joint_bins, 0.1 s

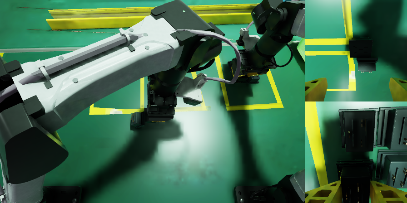R joints 4 112 81 -55 1 1, 375 -285 47, 6 0 -100, 4 -100 1, 28. L joints -54 125 117 -89 -5 35, 244 3 122, 0 16 -99, -100 -2 0, 69. Camera 52 13 563, 39 0 -92, 0 -100 0

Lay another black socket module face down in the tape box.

128 129 128 129 128 128 0 128 128 126 129 128 128 190
